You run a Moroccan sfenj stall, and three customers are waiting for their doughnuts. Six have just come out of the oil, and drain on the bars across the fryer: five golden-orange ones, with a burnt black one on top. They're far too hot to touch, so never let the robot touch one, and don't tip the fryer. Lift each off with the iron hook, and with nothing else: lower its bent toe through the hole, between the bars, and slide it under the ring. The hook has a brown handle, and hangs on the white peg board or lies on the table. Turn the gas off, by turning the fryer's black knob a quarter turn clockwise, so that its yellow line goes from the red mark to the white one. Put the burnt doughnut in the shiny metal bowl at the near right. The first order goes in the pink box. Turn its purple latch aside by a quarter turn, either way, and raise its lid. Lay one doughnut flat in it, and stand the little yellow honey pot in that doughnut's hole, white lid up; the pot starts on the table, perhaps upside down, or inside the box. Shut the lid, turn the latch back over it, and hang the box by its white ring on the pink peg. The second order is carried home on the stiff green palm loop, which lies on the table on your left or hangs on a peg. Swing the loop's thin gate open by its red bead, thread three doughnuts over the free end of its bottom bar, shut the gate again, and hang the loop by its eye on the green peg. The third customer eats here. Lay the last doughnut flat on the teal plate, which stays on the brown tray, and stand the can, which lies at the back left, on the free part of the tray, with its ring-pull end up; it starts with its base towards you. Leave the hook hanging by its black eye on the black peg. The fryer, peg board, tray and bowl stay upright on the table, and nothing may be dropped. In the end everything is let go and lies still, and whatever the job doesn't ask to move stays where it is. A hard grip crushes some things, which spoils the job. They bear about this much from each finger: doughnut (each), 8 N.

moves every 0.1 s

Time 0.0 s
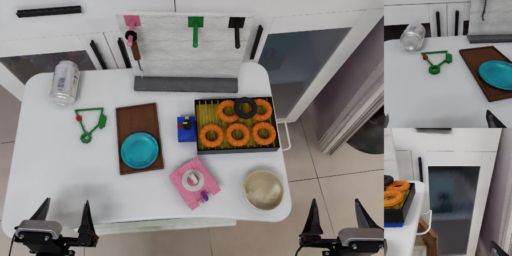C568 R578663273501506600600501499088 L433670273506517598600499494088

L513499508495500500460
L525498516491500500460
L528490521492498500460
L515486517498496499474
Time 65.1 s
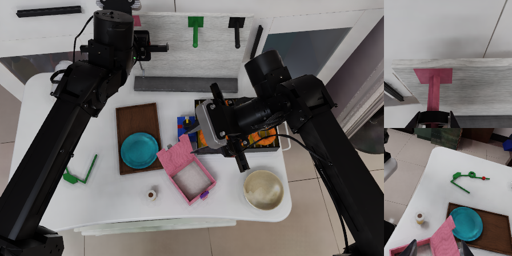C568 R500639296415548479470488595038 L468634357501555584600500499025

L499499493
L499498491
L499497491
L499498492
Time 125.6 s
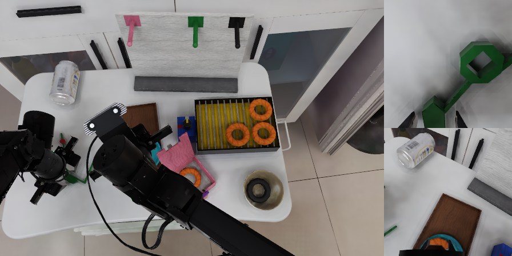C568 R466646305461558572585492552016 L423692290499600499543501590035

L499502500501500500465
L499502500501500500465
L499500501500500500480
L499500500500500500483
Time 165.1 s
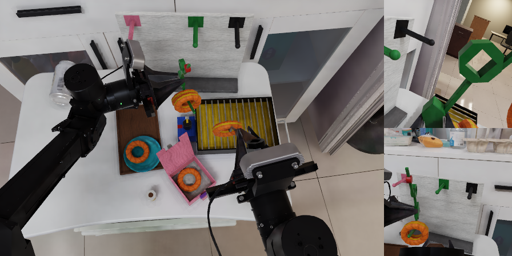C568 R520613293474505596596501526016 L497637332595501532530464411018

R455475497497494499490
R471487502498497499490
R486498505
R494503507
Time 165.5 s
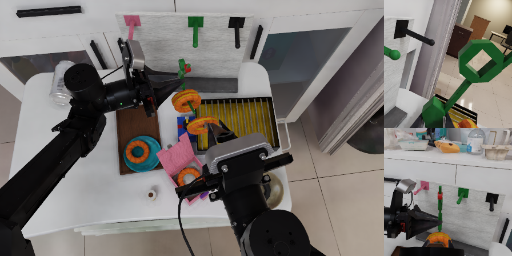C568 R510608293469507595595500531016 L497637332595501532530464411018

R495500507499499500490
R495499507
R494500507
R494502505
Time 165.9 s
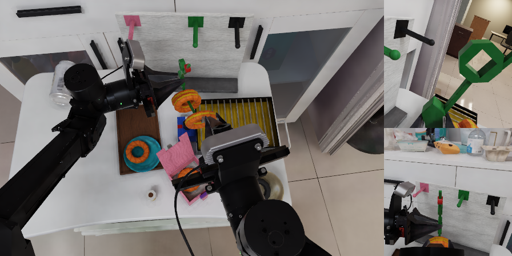C568 R509607296470507595595500531016 L497637332595501532530464411018

R496502502
R498502501
R499502501
R499502501
R498502501
R499501501
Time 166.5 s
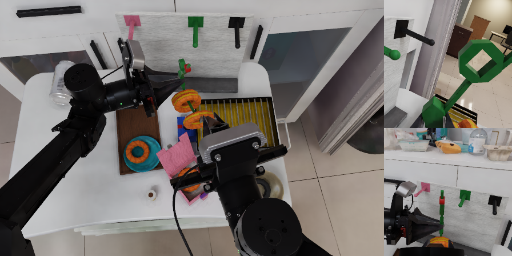C568 R508607296469508595595501531016 L497637332595501532530464411018

hold
hold
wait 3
R497504509
R495508518
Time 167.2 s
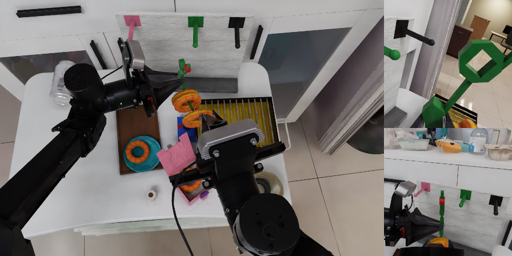C568 R508609298469508595595500531016 L497637332595501532530464411018

R494510523
R494508523
R496505516
R499504510500499501490
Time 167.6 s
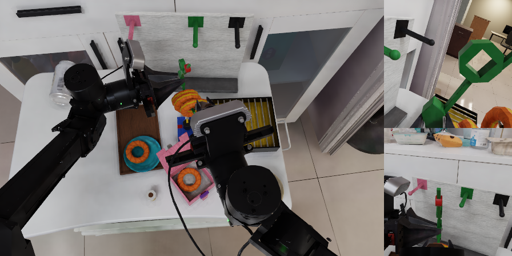C568 R506613306469510595595500531016 L497637332595501532530464411018

R500503507
R500505508498500500490
R500508505
R500510502
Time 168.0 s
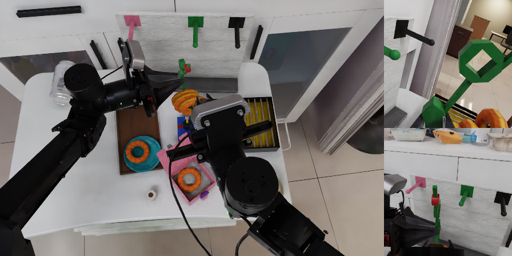C568 R506615308469511594595501531016 L497637332595501532530464411018

R500511500
R500507500
R500505500
R500506500
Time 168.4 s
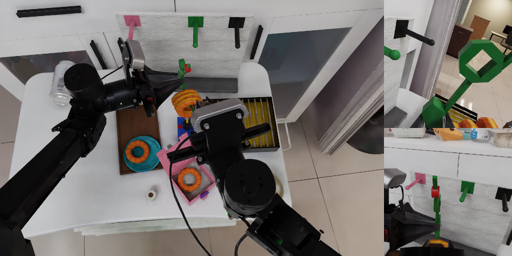C568 R506618308469511594595501531016 L497637332595501532530464411018

R501509500
R501509500
R500507500
R500503500
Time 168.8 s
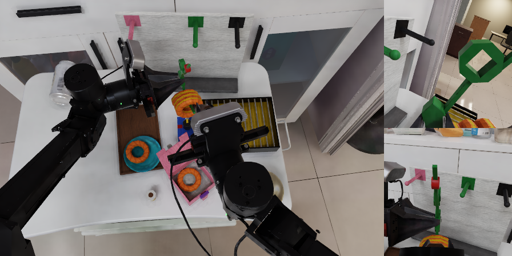C568 R506621308469511594595501531016 L497637332595501532530464411018

hold
hold
hold
hold
hold
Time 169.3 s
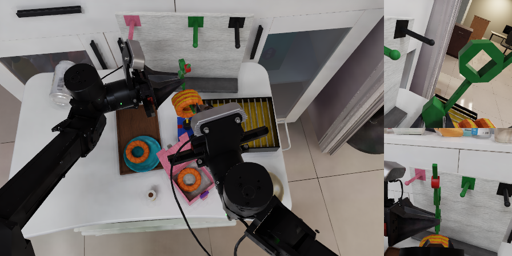C568 R506621308469511594595501531016 L497637332595501532530464411018

hold
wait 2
R503501492
R506501483
R511498481
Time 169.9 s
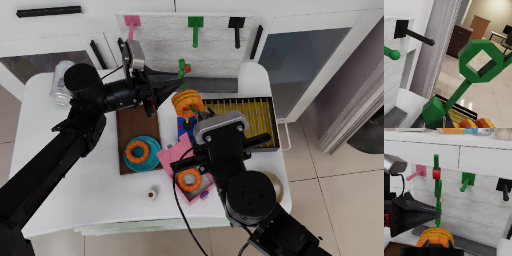C568 R507622306468512594595500532016 L497637332595501532530464411018

R515497483
R520499489
R522500492
R518508509495503499490 L497502500501499500490
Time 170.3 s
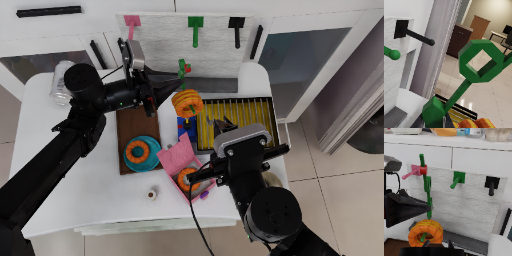C568 R514621301469510594595501531016 L497637332595501532530464411018

R512516524491505498490 L494503499502497500490
R507521529488505497490 L492503499503496501490
R507521529488506498490 L488502499505494501490
R508520530488507498490 L483504499506493502490
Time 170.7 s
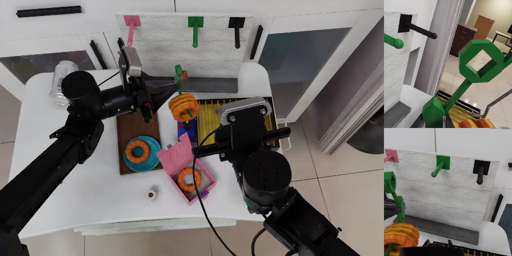C568 R518628313478524594597502522016 L494640330593501535534466412018

R508520529488506498490 L483506499507493502490
R508520529488506498490 L483506499507492502490
R508520530488507499490 L483505499507492502490
R508520528488507499490 L483505500507492502490
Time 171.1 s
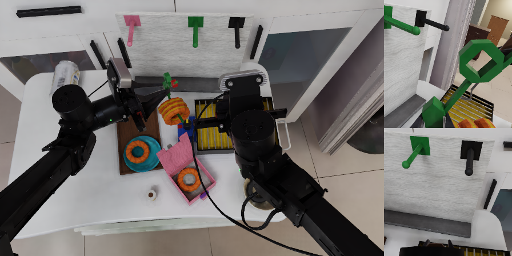C568 R521634323486536592599503514016 L488643330590502543542472414018

R509520528488507498490 L483505499507492502490
R509519528488506498490 L483505499507492502490
R509518525488506498490 L484504499507493502490
R506514515492504499490 L489501500506495501490
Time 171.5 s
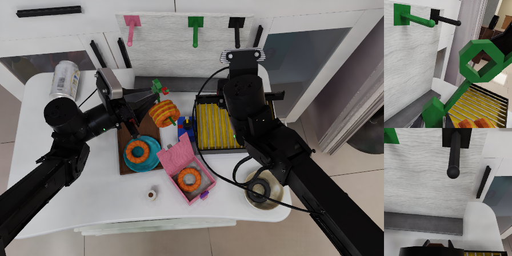C568 R524642336495551586600502504016 L482646329585501552551479417018

R504509512494503499490 L493500500504497501490
R502505514495502499490 L495499500503498501490
R503504514495502499490 L495499500503498501490
R505506511496503499490 L496500500503498500490
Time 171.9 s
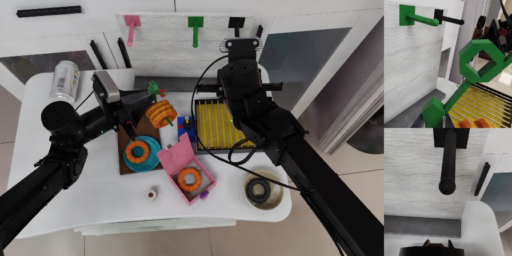C568 R525644341498555583600502501016 L480647329584501554553482417018

R503505508496502499490 L497499500502498500490
R502503506497502499490 L497499501
R502502505497501499490 L497499501502498500490
R503502506 L497500500
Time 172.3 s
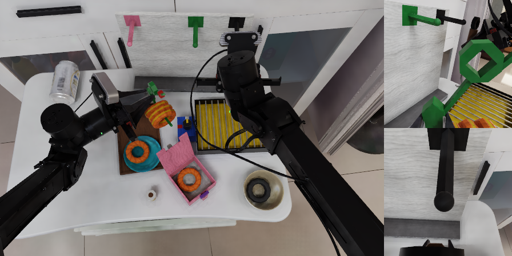C568 R525645344499557582600501500016 L479647329583500555554482418018

R503503506497501499490 L497499500
R503502505 L497498501
R502502501 L498498501
L499498500
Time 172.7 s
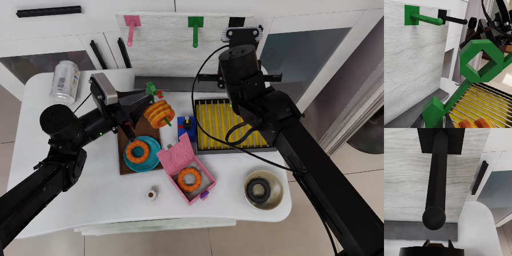C568 R526646346500559581600501499016 L479648329583500556555483418018

hold
hold
hold
hold
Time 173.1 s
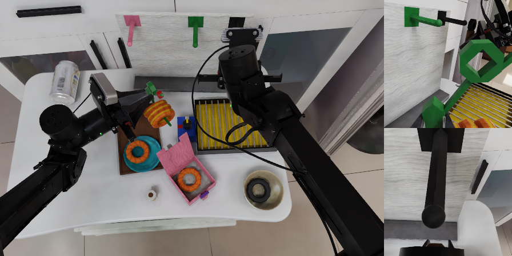C568 R526646346501559580600501499016 L479647329583499556555484418018

hold
hold
R499498503501501500490
R499497507502502500490
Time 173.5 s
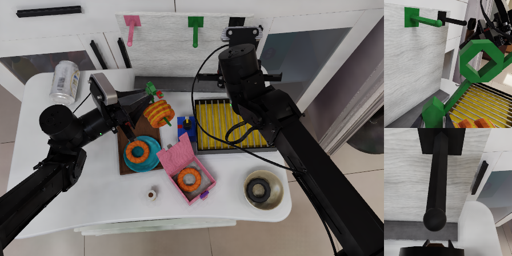C568 R526646347501559581600501498016 L479647329583499556555484418018

R500499510
R501500511
R502500511
R502500511
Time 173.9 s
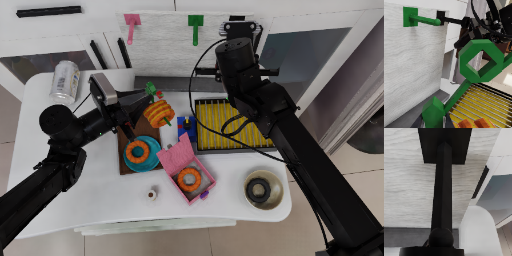C568 R526646350502559581600501497016 L479647329583499556555484418018

R501500508
R500500507
R499498508
R500499508
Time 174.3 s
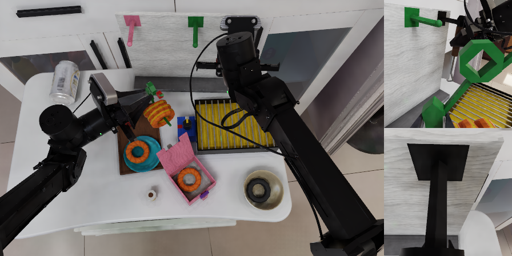C568 R526646353502558581600501496016 L479647329583499556555484418018

R500502506
R500504505
R500504504
R500502502
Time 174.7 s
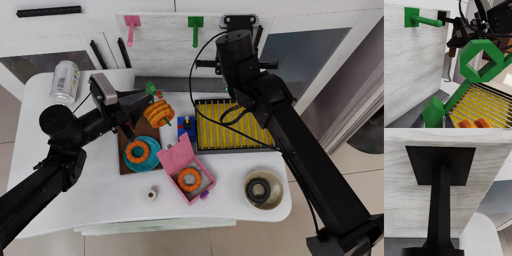C568 R526647355502558581600501497016 L479647329583499556555484418018

hold
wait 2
R501499500500499499516
R500500500500499500516
R500500500500499500512
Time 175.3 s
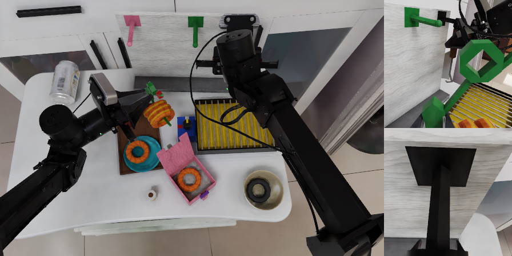C568 R526647355502558581600501497029 L479647329583499556555484418018

hold
hold
hold
hold
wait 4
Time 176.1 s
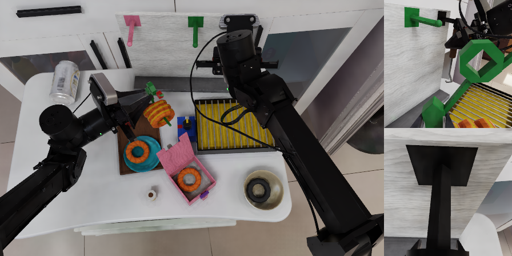C568 R526647355501559581600501498030 L479647329583499556555484418018

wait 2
R500496495
R500492489
R500481475
R498474462
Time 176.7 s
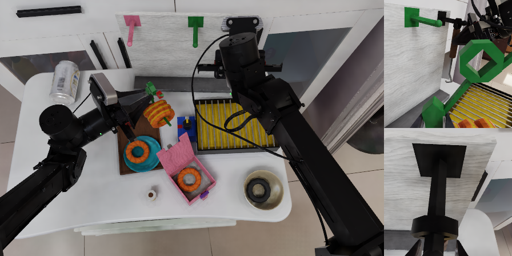C568 R526642349501558581600501499030 L479647329583499556555484418018

R486468459500494500500
R477467461499487499500
R471471462497482499500
R468472461497481498500
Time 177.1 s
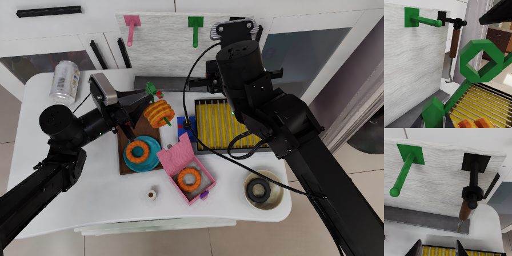C568 R517628334487558580599501515030 L479647329583499556555484418018

R471477465497483498500
R474483468498485498500
R478489471497487498500
R486494482498492498500
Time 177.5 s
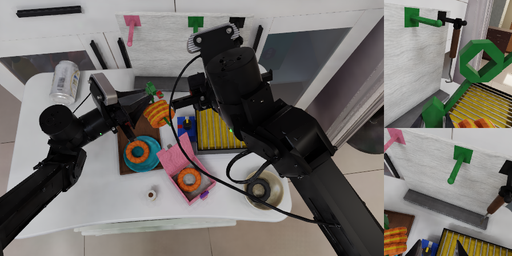C568 R508620323473559576594501533030 L479647329583499556555484418018

R484496480498491499500
R481498476498490499500
R478497473498489499500
R482499479499491499500
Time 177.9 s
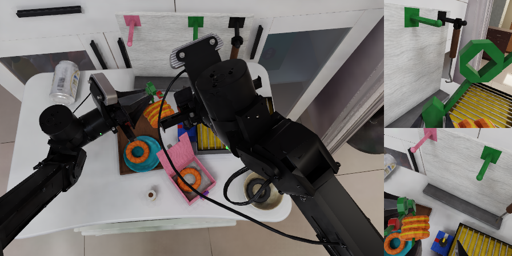C568 R502617315465560572590501543030 L479647329583499556555484418018

R485503485499493499500
R486504489499494499500
R485503492499494499500
R488503494499495499500
